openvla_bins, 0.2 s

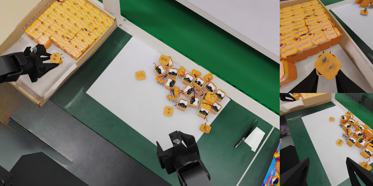R 87 138 1263, -34 -53 78, 91 -41 12, 69. L -289 -107 1446, 73 -18 66, 44 86 -25, 30. Camera 1394, 0 -29 -96

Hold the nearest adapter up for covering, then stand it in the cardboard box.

128 128 128 128 128 128 178 129 129 127 128 128 128 63
